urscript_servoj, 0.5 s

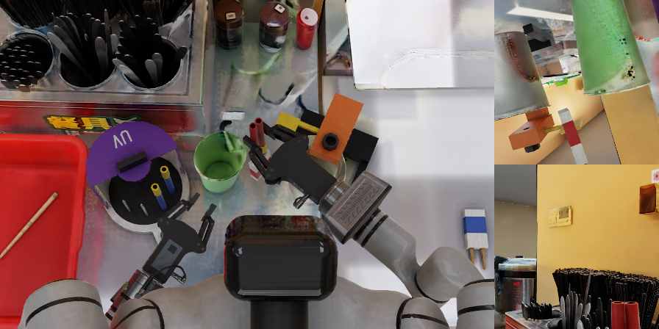R joints -7 93 -143 -132 -43 12 60, 298 19 308, 68 73 -6, 74 -68 1, 25. L joints 27 -90 157 86 -25 62 -153, 220 110 201, 83 -56 8, 52 81 29, 25. Camera -62 38 1220, 33 0 -95, -1 -100 0
servoj([-0.1170, 1.6173, -2.5021, -2.2959, -0.7572, 0.2139, 1.0465]) # right
rq_move(156) # right
servoj([0.4705, -1.5738, 2.7401, 1.5046, -0.4292, 1.0866, -2.6691]) # left
rq_move(158) # left

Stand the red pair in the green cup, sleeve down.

servoj([0.2896, 1.6232, -2.5404, -2.3037, -0.5106, 0.5539, 1.0451]) # right
rq_move(163) # right
servoj([0.6731, -1.7301, 2.7122, 1.3094, -0.4255, 1.2037, -2.4760]) # left
rq_move(153) # left
